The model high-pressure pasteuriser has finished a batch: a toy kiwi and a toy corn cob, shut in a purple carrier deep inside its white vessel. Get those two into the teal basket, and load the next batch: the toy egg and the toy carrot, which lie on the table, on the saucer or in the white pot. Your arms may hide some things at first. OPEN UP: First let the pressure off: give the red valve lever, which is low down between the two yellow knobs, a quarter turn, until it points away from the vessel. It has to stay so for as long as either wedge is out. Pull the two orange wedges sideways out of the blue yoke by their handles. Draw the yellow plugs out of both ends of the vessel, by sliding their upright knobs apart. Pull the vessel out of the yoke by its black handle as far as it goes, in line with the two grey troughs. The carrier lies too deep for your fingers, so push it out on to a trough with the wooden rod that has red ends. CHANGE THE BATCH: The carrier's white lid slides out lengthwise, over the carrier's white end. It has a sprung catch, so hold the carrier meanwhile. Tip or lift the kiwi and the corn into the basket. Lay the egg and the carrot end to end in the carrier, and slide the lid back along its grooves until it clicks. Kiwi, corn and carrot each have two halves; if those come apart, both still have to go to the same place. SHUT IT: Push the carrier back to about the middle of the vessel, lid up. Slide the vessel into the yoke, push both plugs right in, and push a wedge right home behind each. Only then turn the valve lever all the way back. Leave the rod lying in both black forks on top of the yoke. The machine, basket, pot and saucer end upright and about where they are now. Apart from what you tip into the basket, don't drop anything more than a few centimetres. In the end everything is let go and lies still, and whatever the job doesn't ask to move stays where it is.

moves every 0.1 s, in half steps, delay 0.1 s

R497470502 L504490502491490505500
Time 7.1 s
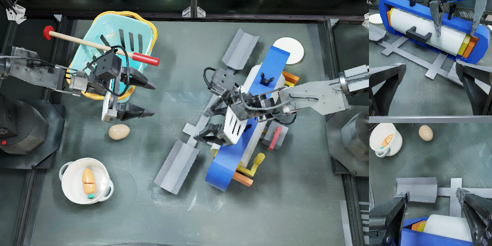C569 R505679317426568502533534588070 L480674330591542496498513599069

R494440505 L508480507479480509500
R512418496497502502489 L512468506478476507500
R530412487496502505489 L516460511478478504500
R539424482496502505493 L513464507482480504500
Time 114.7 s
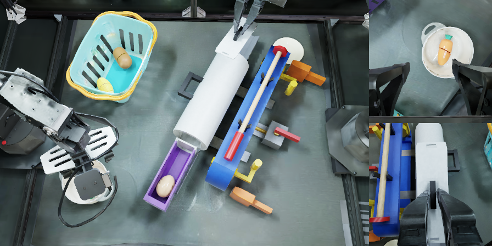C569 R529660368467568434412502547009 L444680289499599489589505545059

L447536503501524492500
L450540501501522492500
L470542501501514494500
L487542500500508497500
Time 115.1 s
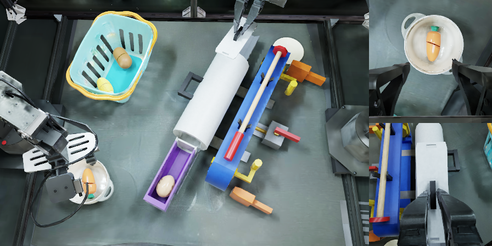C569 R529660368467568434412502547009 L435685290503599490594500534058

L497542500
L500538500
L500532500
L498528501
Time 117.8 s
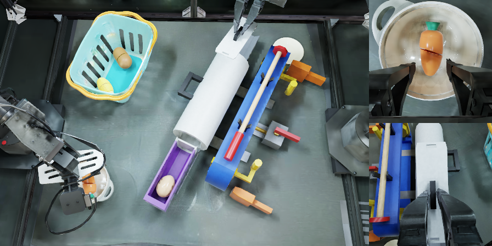C569 R529660368467568434412502547009 L434706289501600498595500531042

L500522500
L497510500
hold
hold
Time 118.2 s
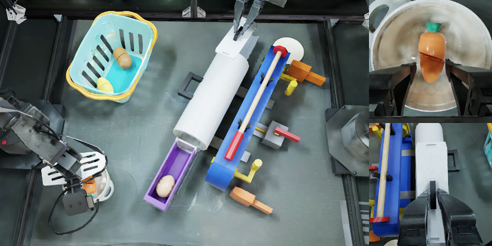C569 R529660368467568434412502547009 L434709289501600498595499531040

L497502502500500500461
L497502502500500500461
L498500501500500500470
L499500498500500500470
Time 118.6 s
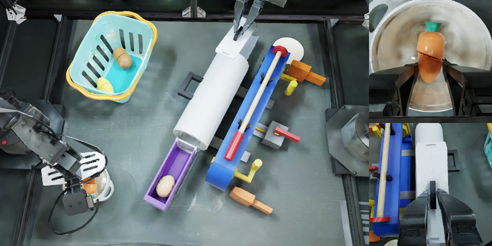C569 R529660368467568434412502547009 L434710289501600498595499531031

L500500500500500500471
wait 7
L500468500
L498436501
L505410496
L512400493
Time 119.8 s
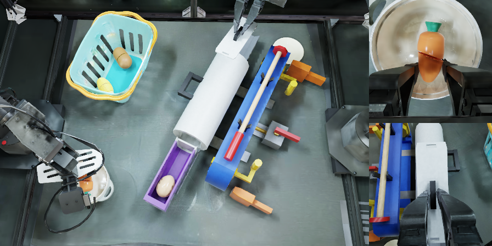C569 R529660368467568434412502547009 L432703291499600499595501530030

L512398493
L512398493
L524410494497484500490
L538424496498468504490
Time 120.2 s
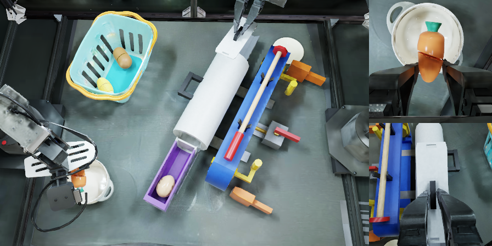C569 R529660368467568434412502547009 L432689290499600500595501531030

L547446502499458506490
L553466507499454508490
L555478505499454508490
L555482505499454508490
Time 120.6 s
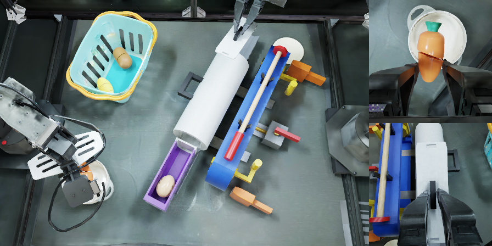C569 R529660368467568434412502547009 L438682291494600500585505552030

L555482505499454508490
L555482505499454508490
L553482507499452508490
L555482508498452507490
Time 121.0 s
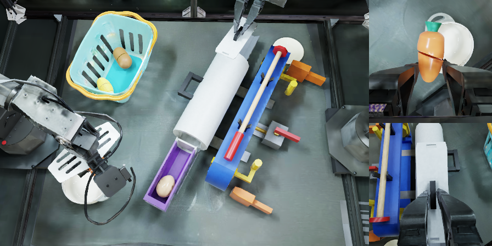C569 R529660368467568434412502547009 L445681292487599498568510573030

L555482508499454506490
L555482508501454507490
L556482507501454507490
L556480507498454507490
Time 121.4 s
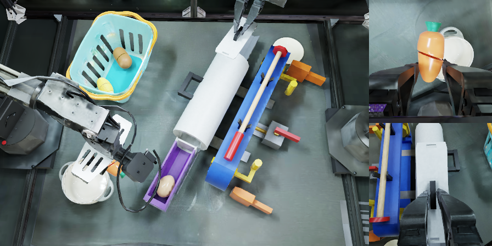C569 R529660368467568434412502547009 L452680293481598495544513589030

L555482508498454507490
L556482510498454507490
L553480509499454508490
L554480511501454507490
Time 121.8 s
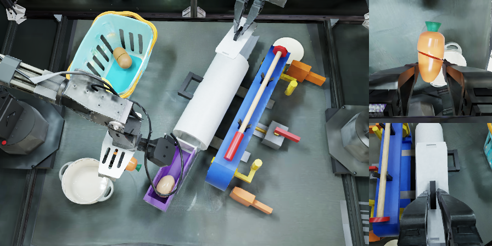C569 R529660368467568434412502547009 L460679294476597490517514597030

L553478509499456506490
L554480511499454506490
L554478511499454506490
L554478511501454507490
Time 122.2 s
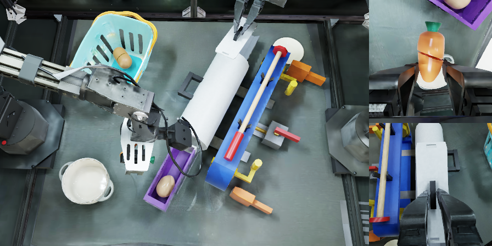C569 R529660368467568434412502547009 L468678295472595483485513598030

L554478511499456506490
L554476511499454506490
L554478511499454506490
L554476511499454506490
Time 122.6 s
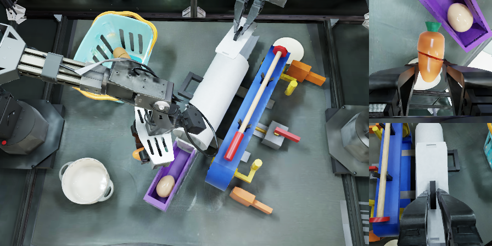C569 R529660368467568434412502547009 L474677296471593478462510592030

L554476514501456504490
L553478512502456506490
L550484509499456506490
L549488508499454506490
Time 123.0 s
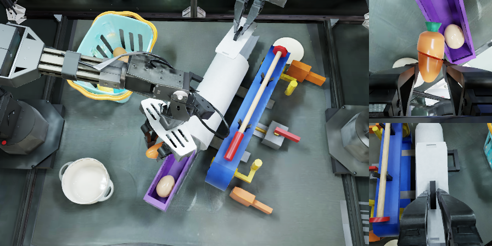C569 R529660368467568434412502547009 L483677297471591471436504576030

L545496506501456504490
L540498502500464503490
L533500500500470500490
L525492503500480497490
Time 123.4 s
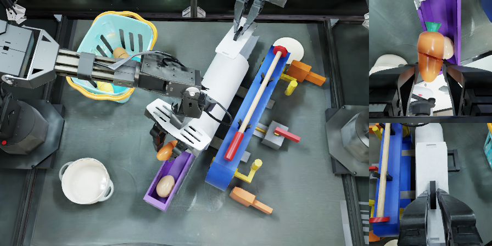C569 R529660368467568434412502547009 L487679296472590466421499562030

L522490503500484497490
L524488504500484497490
L525490503500482497490
L526490505500480497490
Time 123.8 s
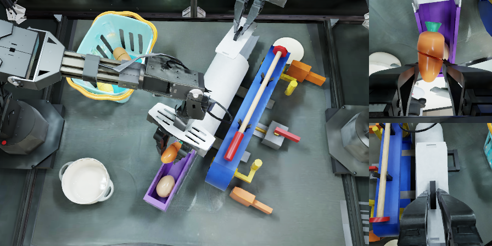C569 R529660368467568434412502547009 L489681295473589464416497554030

L526492505500480497490
L522490506499484496490
L519484505499490496490
L515480509499496496490
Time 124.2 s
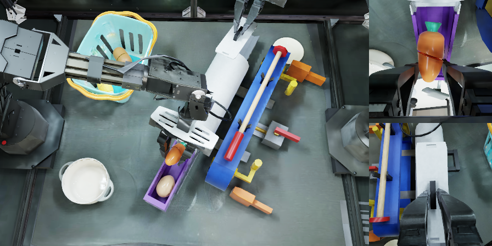C569 R529660368467568434412502547009 L491683295475589462412495546030

L512480509501496494490
L513478507499496493490
L512480509499496493490
L511480507501498494490
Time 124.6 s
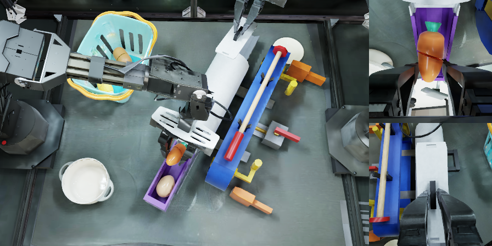C569 R529660368467568434412502547009 L492683295476589462411495545030

L508482504
L504484502
L501490502
L500494500
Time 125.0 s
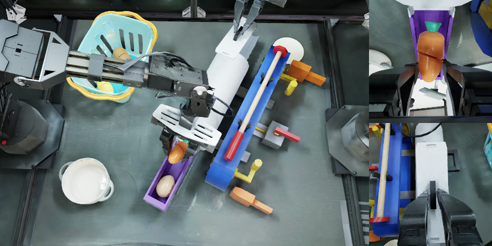C569 R529660368467568434412502547009 L493681296478590462411497545030

hold
hold
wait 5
L499512498
L498526497
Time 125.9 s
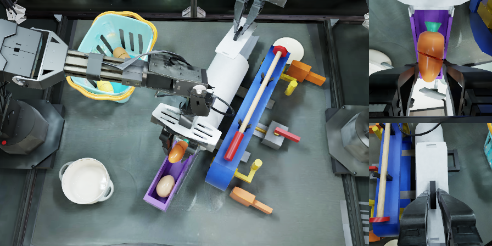C569 R529660368467568434412502547009 L493681296478590462411497545030

L494538495
L487546493
L488546491
L488548491
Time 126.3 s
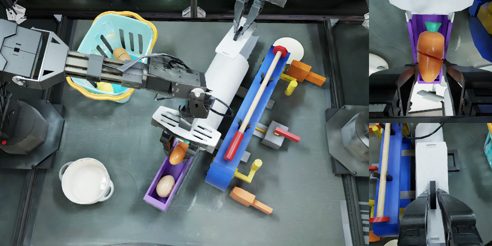C569 R529660368467568434412502547009 L493685296480590462410499543030

L491550492
L491552492499504506490
L488542491498504507490
L488534491498504507490
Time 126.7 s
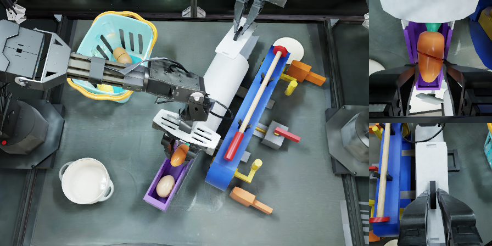C569 R529660368467568434412502547009 L494688296481590461410500543030

L487528493499504506490
L488526494499502506490
L486528495501502507514
L488522494499504506507
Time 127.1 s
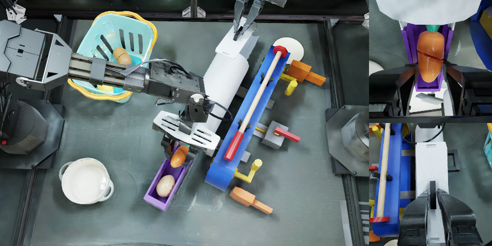C569 R529660368467568434412502547009 L493689295481590461410500543031

L489518496499502506505
L492516496
L493516498
L492514496
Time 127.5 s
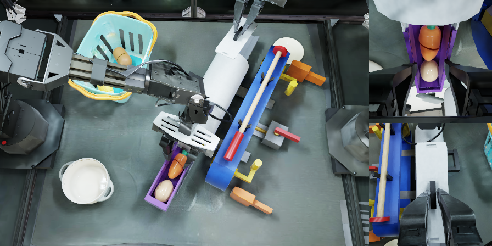C569 R529660368467568434412502547009 L493690295481590460410500543037

L493514498
L493516498
L492516496
L492494496507502502500
L492476496513502500500
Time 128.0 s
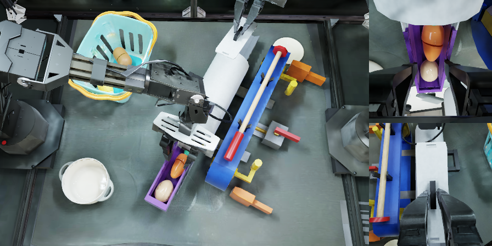C569 R529660368467568434412502547009 L493690295481590460410500543037

L490464490525502493511
L496456485534502481511
L499450483539502475515
L496456485542502475509
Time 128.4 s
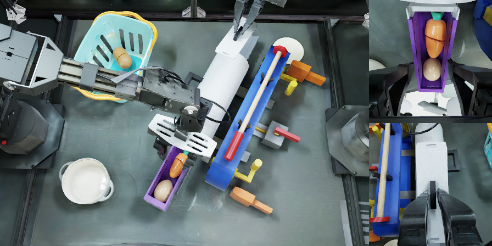C569 R529660368467568434412502547009 L491687294483595475410496544048

L497464490542502475520
L497472490542502475516
L497480490543502474509
L498484491543500474500
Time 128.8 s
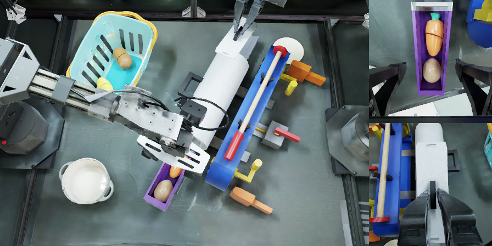C569 R529660368467568434412502547009 L490683291496600500410496543069

L497488492542502475500
L497490492542502475500
L497490492542502475500
L498490491542504475500
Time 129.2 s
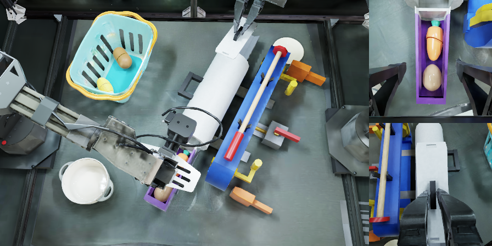C569 R529660368467568434412502547009 L489682289511595528409498542069

L498494491542502475500
L497496492543502477500
L495502494545502480500
L495504494545502480500
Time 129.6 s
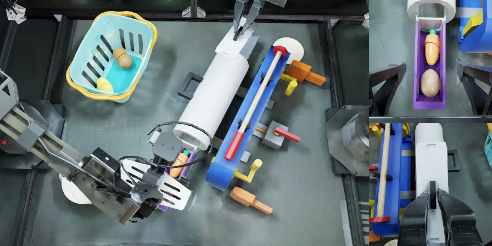C569 R529660368467568434412502547009 L488681287522586546409501542069

L497504492545502480500
L495504491547502479500
L497502492546502477500
L495502491544502478500
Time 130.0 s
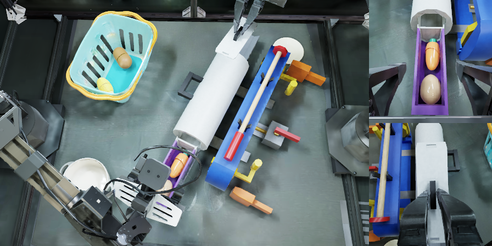C569 R529660368467568434412502547009 L487682285532568566410501543069

L498510494535502483500
L498516497524500489500
L501516502517500492500
L501514502514500495500
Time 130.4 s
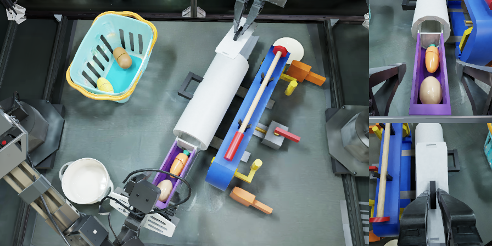C569 R529660368467568434412502547009 L487684283538552577410501543069

L500514500511502494500
L499514498511502494500
L499512498511502494500
L500508500508500497500
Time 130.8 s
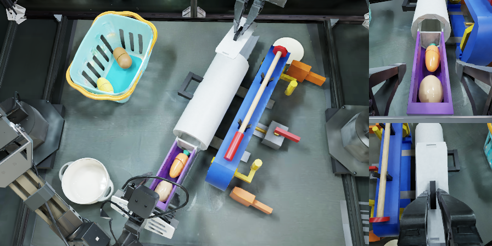C569 R529660368467568434412502547009 L486687283539547579410501544069

hold
hold
hold
L503496500
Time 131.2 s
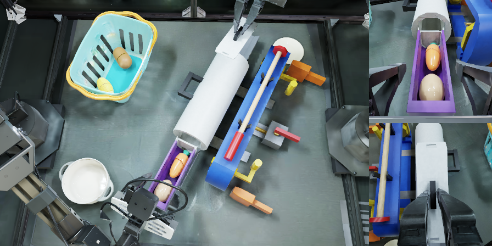C569 R529660368467568434412502547009 L486688283539545580410501544069

hold
hold
hold
hold
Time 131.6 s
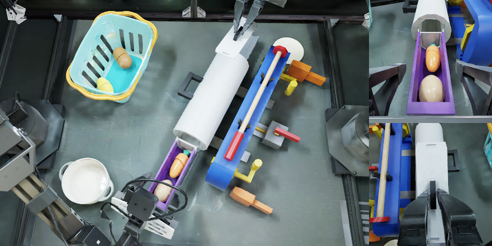C569 R529660368467568434412502547009 L486688283539544580410501544069

L500504500
L498512501
L499512498
L500514500
L498516501
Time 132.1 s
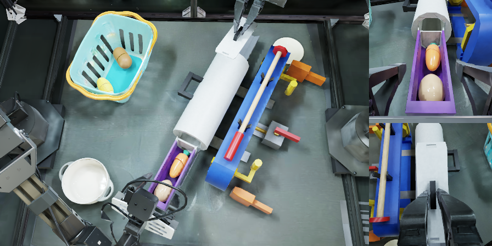C569 R529660368467568434412502547009 L486689283539544581410501543069

L498512501
L498516501
L498518501
L498516501
